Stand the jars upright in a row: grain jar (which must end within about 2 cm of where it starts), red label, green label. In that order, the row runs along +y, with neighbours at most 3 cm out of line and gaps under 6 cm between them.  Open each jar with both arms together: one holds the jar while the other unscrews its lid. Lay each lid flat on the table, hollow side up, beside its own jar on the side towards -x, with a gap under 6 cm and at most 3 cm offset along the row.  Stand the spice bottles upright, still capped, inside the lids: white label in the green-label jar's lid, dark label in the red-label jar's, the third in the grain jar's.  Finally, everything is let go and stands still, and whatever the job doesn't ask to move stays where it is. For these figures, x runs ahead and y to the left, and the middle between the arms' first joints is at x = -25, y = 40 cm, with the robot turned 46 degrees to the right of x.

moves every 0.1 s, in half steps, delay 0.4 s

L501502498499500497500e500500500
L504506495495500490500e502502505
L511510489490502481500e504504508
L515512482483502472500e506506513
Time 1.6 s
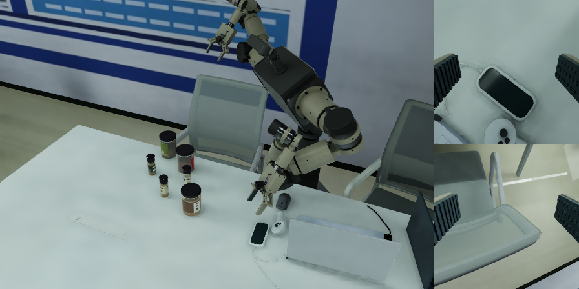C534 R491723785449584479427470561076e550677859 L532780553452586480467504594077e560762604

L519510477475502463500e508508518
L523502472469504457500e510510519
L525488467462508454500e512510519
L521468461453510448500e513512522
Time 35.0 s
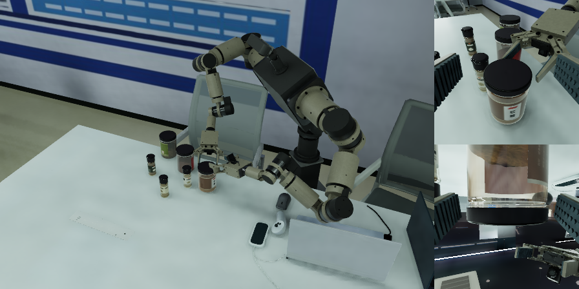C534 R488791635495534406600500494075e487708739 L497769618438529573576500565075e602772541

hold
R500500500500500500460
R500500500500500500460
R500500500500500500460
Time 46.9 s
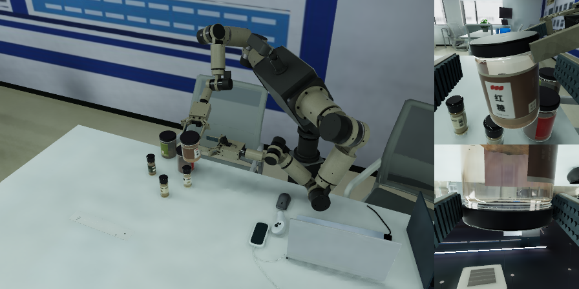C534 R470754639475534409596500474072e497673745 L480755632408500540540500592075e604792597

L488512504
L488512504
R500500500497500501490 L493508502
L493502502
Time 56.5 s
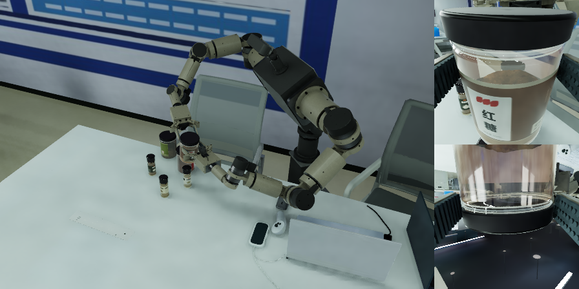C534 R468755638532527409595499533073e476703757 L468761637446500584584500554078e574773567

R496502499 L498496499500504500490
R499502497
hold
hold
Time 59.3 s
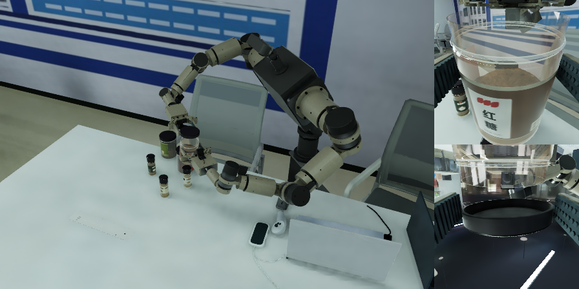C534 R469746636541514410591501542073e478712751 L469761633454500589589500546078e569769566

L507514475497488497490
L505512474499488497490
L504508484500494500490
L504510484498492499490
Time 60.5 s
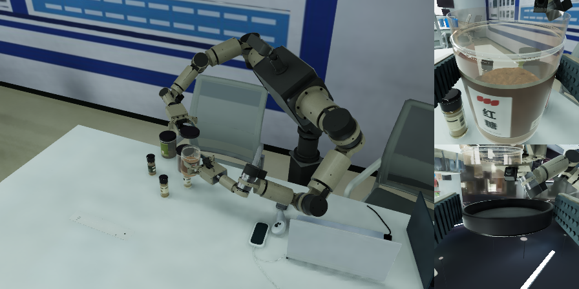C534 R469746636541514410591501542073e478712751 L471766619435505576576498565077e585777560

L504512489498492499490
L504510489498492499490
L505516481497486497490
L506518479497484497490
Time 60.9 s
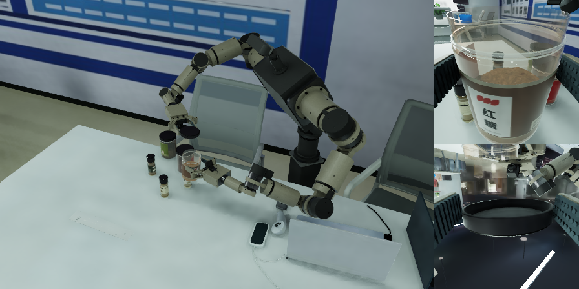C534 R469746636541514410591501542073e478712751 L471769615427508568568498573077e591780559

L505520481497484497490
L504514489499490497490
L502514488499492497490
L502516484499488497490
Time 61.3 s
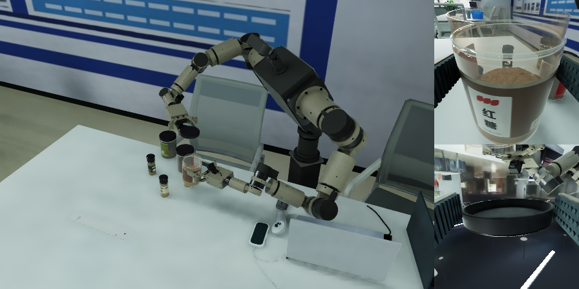C534 R469746636541514410591501542073e478712751 L472772611421511561561498579078e596782560

L503518482499486497490
L503520482497488497490
L502516488498492499490
L502514488498492499490
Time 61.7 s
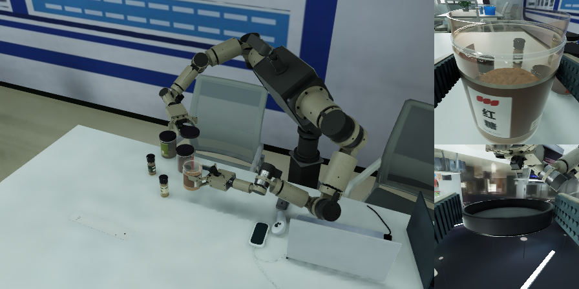C534 R469746636541514410591501542073e478712751 L473776607416513553553498585078e600785563

L502518484499490497490
L500520483499490497490
L501522481499490497490
L500514487498492499490
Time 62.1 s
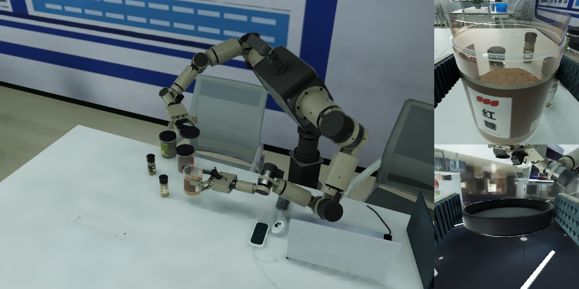C534 R469746636541514410591501542073e478712751 L473779603412515545546499589078e604787566

L500514489498494499490
L499520485499494497490
L500522483499494497490
L500520483500494500490
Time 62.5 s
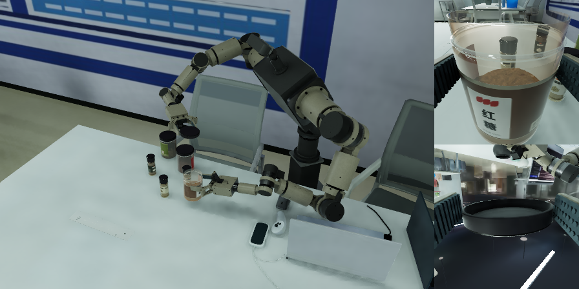C534 R469746636541514410591501542073e478712751 L473784599409517538538500592078e607789570

L500514489
L500516489498498499490
L497520484
L497522484501498498490
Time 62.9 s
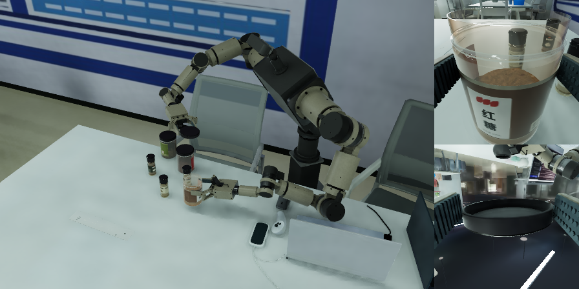C534 R469746636541514410591501542073e478712751 L473787596408518534534500594078e608789571

L496522483
L498514489498498499490
L500516496
L499526502
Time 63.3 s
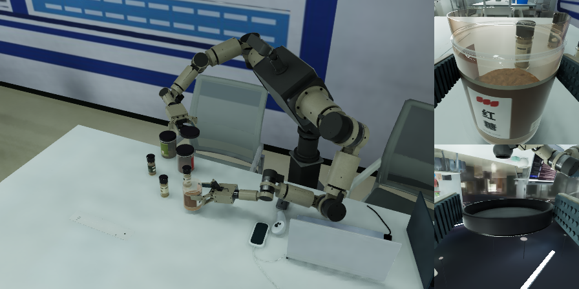C534 R469746636541514410591501542073e478712751 L472791593407519532533500595078e609789570

L502518501
L502508501
L500506500
L500506500
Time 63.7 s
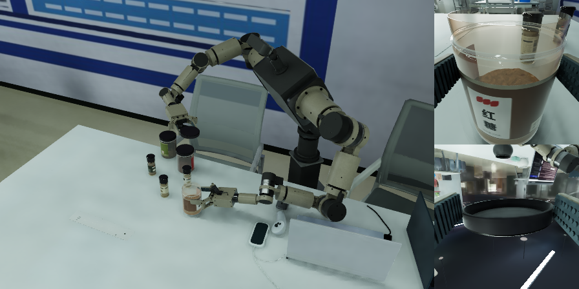C534 R469746636541514410591501542073e478712751 L472796591407519531531500595078e609789570

L502504501
L502504501498500499509
hold
hold
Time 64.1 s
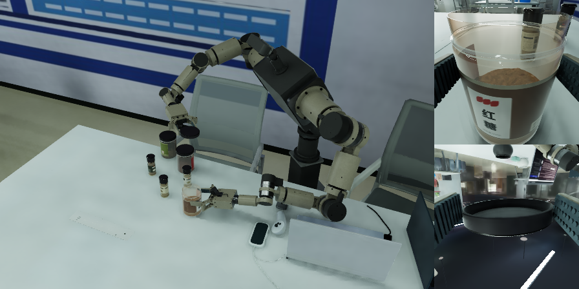C534 R469746636541514410591501542073e478712751 L472796591407519531531500595078e610789570

hold
hold
L505506498498500495500
L510512497498500489500
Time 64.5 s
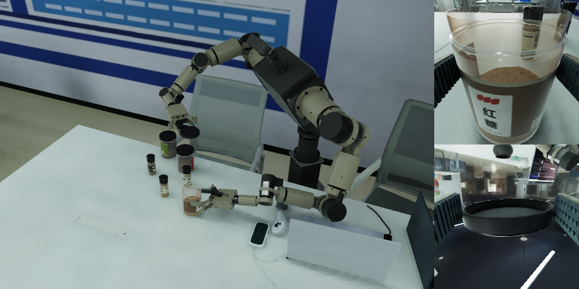C534 R469746636541514410591501542073e478712751 L472797591407519531531500595078e610789570

L517504496498500493500
L522496491499500497500
L523496489
L522496491499500497500
L517498494
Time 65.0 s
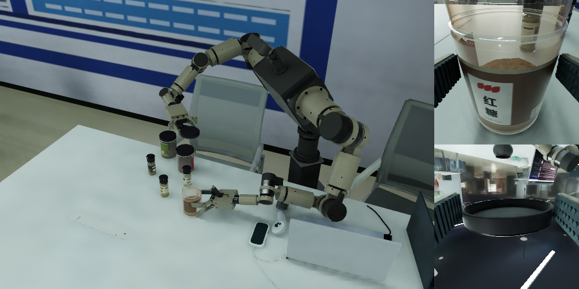C534 R469746636541514410591501542073e478712751 L474799591408524531531500595077e610789570

L512488496
L512478496
L510476495
L510476495
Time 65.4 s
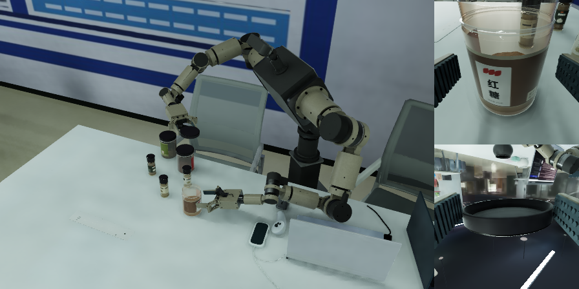C534 R469746636541514410591501542073e478712751 L479798589408526530532500595077e614789569

L510474495
L510474495
L510478497
L505490498
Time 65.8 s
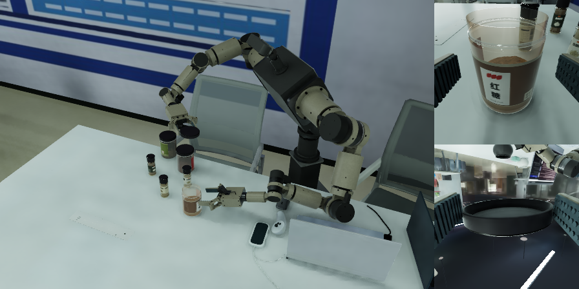C534 R469746636541514410591501542073e478712751 L481794588408526531532500595077e616789568

hold
hold
hold
L496494499503498499500e492500504
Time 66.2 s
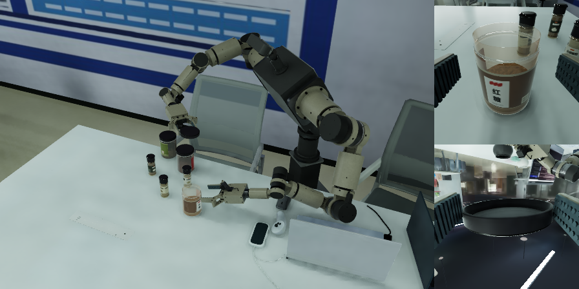C534 R469746636541514410591501542073e478712751 L483789588408526530532500595077e616789567

L487482500514496497500e479502511
L476466502528496493500e459502523
L466452505540494489500e441502533
L464440510552492487500e431498543
L467432520561496484500e422492550
L473426533569500481500e415484556
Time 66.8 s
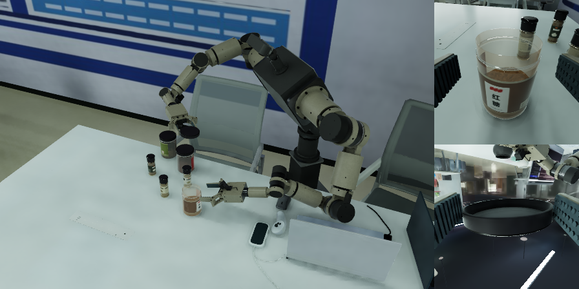C534 R469746636541514410591501542073e478712751 L481785587409526531529488595077e611789570

L481420546572504478500e413478562
L491420559572510478500e417470561
L501422571573516476500e424464561
L512424577569522475500e430458561
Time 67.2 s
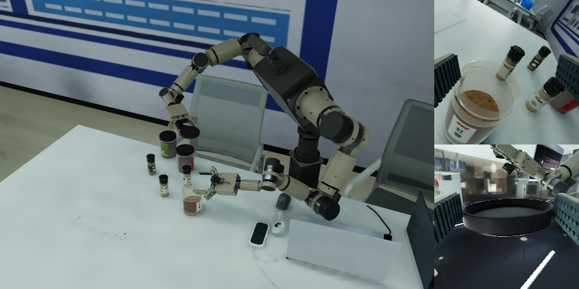C534 R469746636541514410591501542073e478712751 L474772592411522540521443579077e595787580

L519430575560524477500e441458555
L524436573551524478500e452460548
L528448564539524480500e462464539
L522462544528520487500e475474527
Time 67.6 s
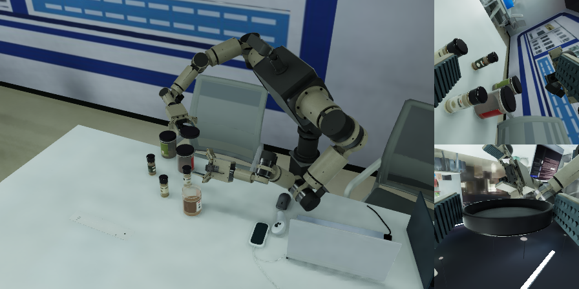C534 R469746636541514410591501542073e478712751 L474757605419513557513409540077e581781592

L514476526517510494500e487484517
L505490510505502498500e497494507
hold
hold
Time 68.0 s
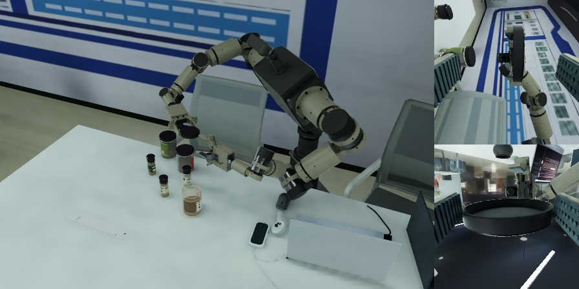C534 R469746636541514410591501542073e478712751 L480744620434501575501400502077e571773602

hold
hold
L493500506500500500490
L489500511
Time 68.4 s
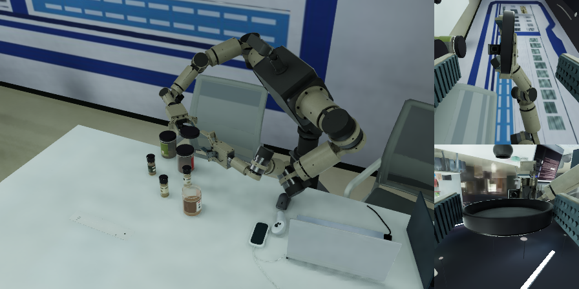C534 R469746636541514410591501542073e478712751 L481743622435500576500400500077e569772604

L491500514500502500468
L491500512500500500474
L490500509499500502483e507508494
L492500510e507508488
L493504508
L495502509
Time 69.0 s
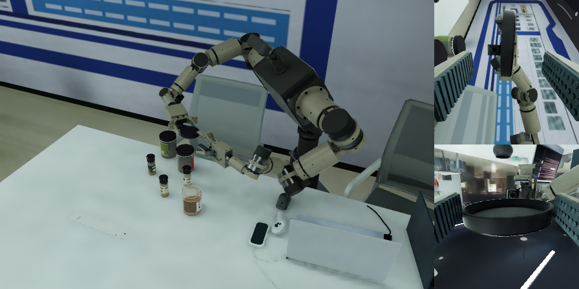C534 R469746636541514410591501542073e478712751 L479743624435500576499400500052e569772604

L495500507
L495500507
L496500505
L496500505e507508488
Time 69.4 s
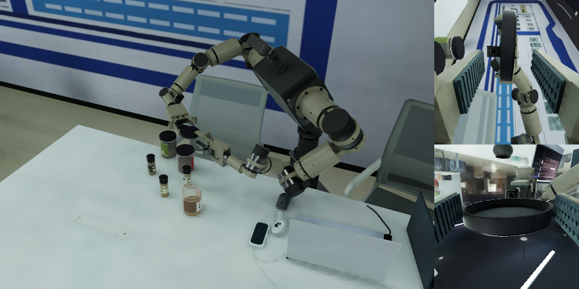C534 R469746636541514410591501542073e478712751 L477743626435500576500400500042e570772604

L496500505e507510488
L497502503
L497500503
L499500504
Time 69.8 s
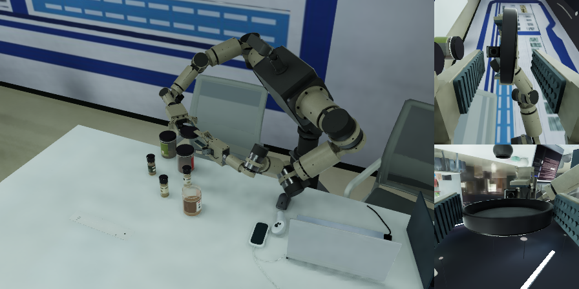C534 R469746636541514410591501542073e478712751 L476743627435500576500400500042e570772604

L499500504
hold
L497500503
L496500505e504506489
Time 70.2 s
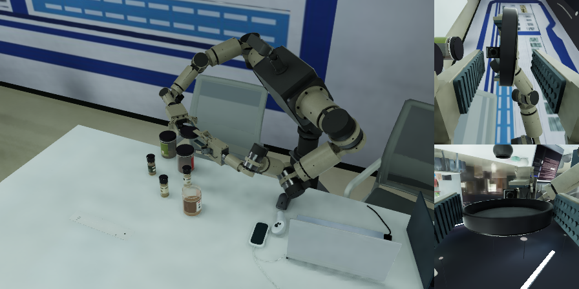C534 R469746636541514410591501542073e478712751 L475743628435500576500400500042e570773603

L497500503e505508487
L497502501
L497500503
L498500506
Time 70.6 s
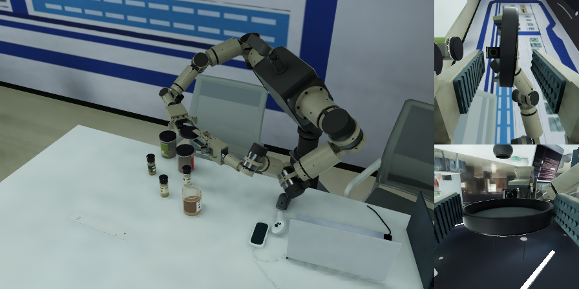C534 R469746636541514410591501542073e478712751 L475743629435500576500400500042e570773603

L498500506
hold
hold
hold
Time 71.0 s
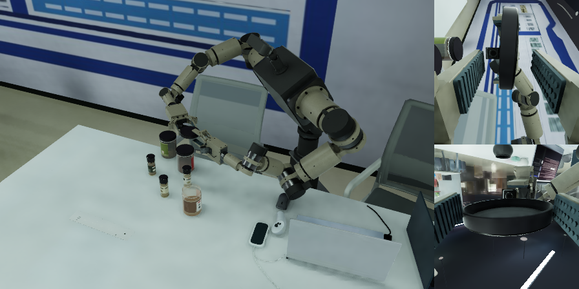C534 R469746636541514410591501542073e478712751 L474743630435500576500400500042e571774602

L500500500500500500460
L500500500500500500460
L500500500500500500471
L500500500501500498488
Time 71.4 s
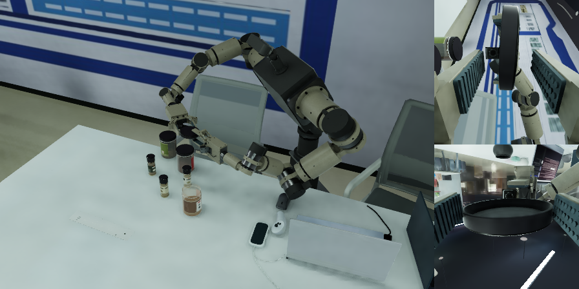C534 R469746636541514410591501542073e478712751 L474743630435500576500400500042e571774602

L500500500501500498488
L500500500501500498488
hold
hold
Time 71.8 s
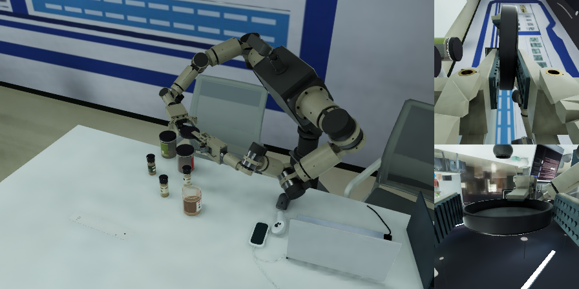C534 R469746636541514410591500542072e478712751 L474743630435500576501400500013e571774602

hold
hold
R500500500500500500514
hold
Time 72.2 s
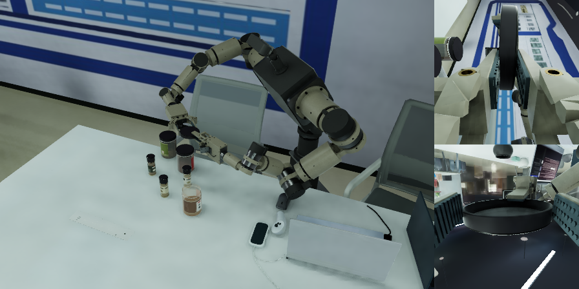C534 R469746636541514410591500541072e478712751 L474743630435500576500400500013e570774602

hold
L500500500500500500490
L500500500499500502489
L500500500499500502489
R497500507
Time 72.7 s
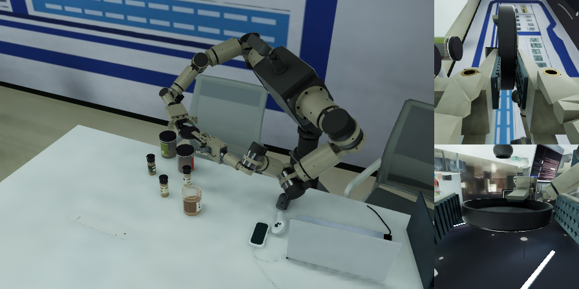C534 R469746636541514410591501542074e478712751 L474743630435500576500400500011e570774602

R494500515
R492500516
R492500516
R495500509
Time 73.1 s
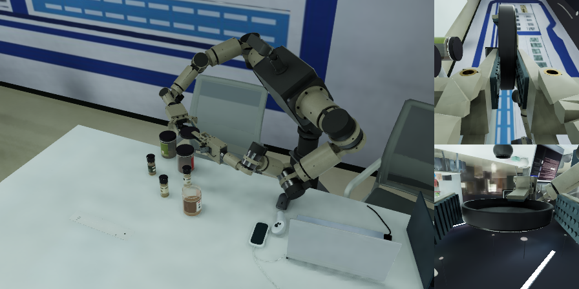C534 R469746637541513410591500542075e477712752 L474743630435500576500400500012e571774602

R500498504507506486500 L500500500489500511490
R505496504514510469500 L500500500478500524490
R506494507514512467500 L500500500477500528490
R506494507514512467500 L500500500477500528490
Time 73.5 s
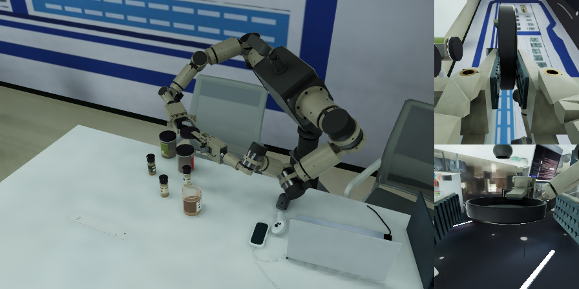C534 R467746640541513410591500542075e476710755 L474743630435500576500400500012e571774601

R506492507514512467500 L500502500477500528490
R506494507512512468500 L500502500478500526490
R505496504507506481500 L500500500486500514490
R503498503506504483500 L501500498488500515490
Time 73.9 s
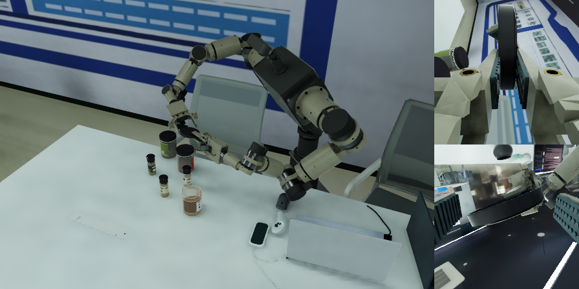C534 R468745641537514408591477533075e475705758 L474743630435500576518403515012e571775600

R502498505509508476500 L500500500483500522490
R503498503507508481500 L500500500486500514490
R503496503506506483500 L500500500486500514490
R505496504508508479500 L500500500485500518490
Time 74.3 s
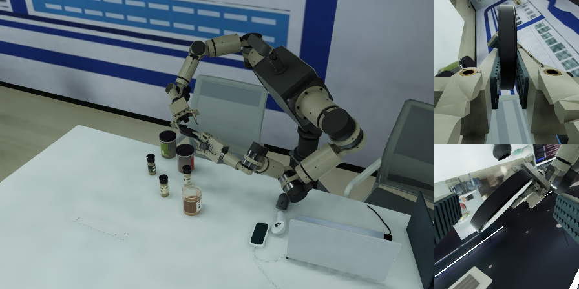C534 R469744642534514407587456525075e475700761 L474743630435500576533410528012e572775598

R503498503506508479500 L500500500488500515490
R503496503503504486500 L500500500492500510490
R503498503504504489500 L500500500492500510490
R501498503506506485500 L500500500489500513490
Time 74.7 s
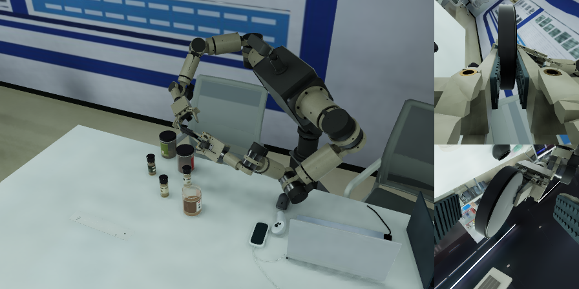C534 R470744642530515406579440515075e475697763 L474743630435500576546421540012e572776597

R501498503504506484500 L500500500489500513490
R503498503504504484500 L500500500489500511490
R501498503504504489500 L500500500493500508490
R501498503504504489500 L500500500492500510490
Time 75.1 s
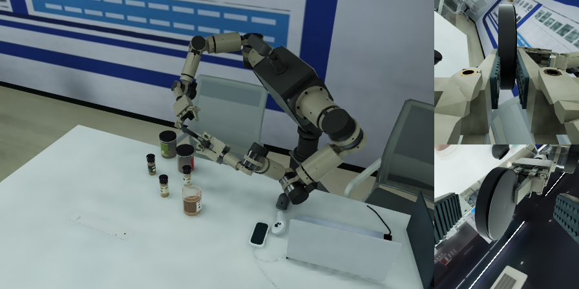C534 R471743643528514405572432511075e475695765 L474743630435500576552427544012e573776596

R504496501503504486500 L500500500489500513490
R503498503503506486500 L500500500489500511490
R503498503504506484500 L500500500489500511490
R502498501505504487500 L500500500492500510490
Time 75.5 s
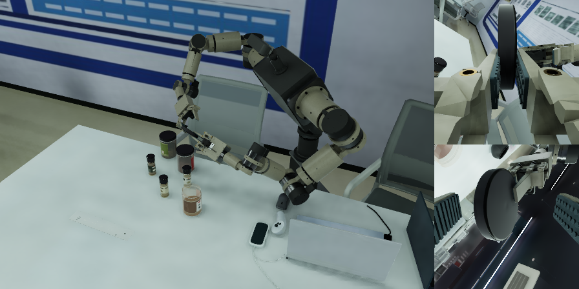C534 R471743644526514405565424506075e475693766 L474743630435500576558435549012e573777595

R501498503506508479500 L500500500487500517490
R501498503507512469500 L500500500478500526490
R500498500508512467500 L500500500475500527490
R500498500506512466500 L500500500477500528490
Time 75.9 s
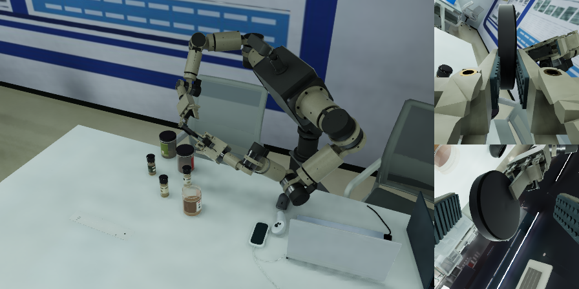C534 R472742644524514404556417502075e475692767 L474743630435500576563445554012e573777594

R500500500507512464500 L500500500477500528490
R500500500507512464500 L500502500477500528490
R499498502504512465500 L500500500477500528490
R499498502504512465500 L500500500478500526490
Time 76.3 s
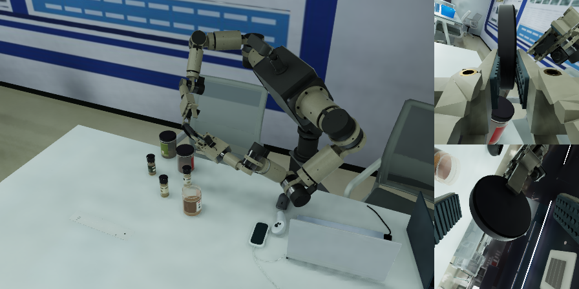C534 R472742644519515403535407493075e475690768 L474743630435500576572467561012e574778592

R500500500505512463500 L500500500477500528490
R500500500504512465500 L501500498475500527490
R500500500504512465500 L501500498475500527490
R500500500505512463500 L500500500477500528490
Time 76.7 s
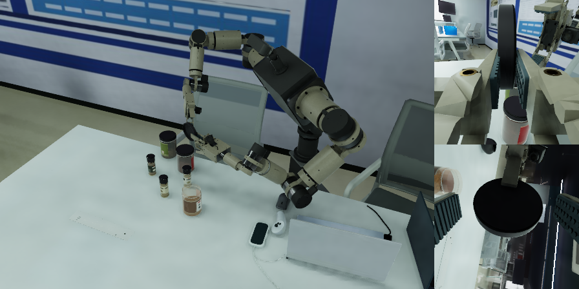C534 R472742644514515402507401486075e475689770 L474743630435500576576495565012e575778590

R498500499503512465500 L500500500478500526490
R498498499503512465500 L500500500477500528490
R500500500503512465500 L500500500477500528490
R500498500501512464500 L500502500478500526490
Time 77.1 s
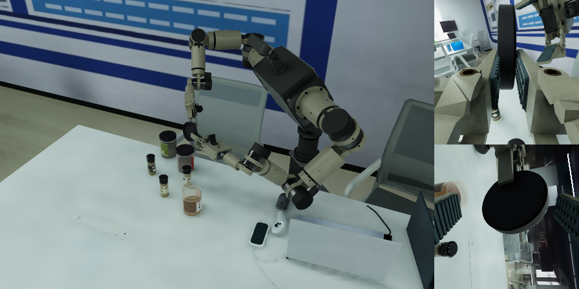C534 R472742644508516402474405483075e475689771 L474743630435500576573527563012e576779587

R500500500501512464500 L500500500477500528490
R500500500500512466500 L500500500475500527490
R500500500501512464500 L500500500475500527490
R500500500501512464500 L500500500477500528490
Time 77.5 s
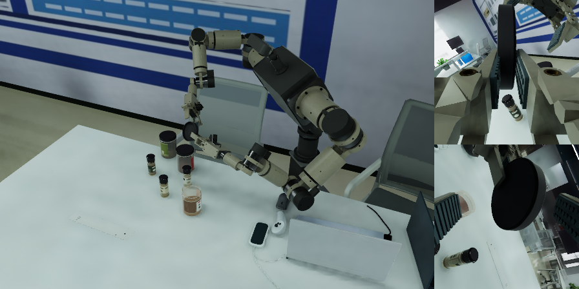C534 R472742644503515401451414485075e474688772 L474744630435500576566550557012e576779585

R500500500500512466500 L500500500477500528490
R500500500498512465500 L500500500477500528490
R502500501499512463500 L500500500477500528490
R500502500499514463500 L500500500477500528490
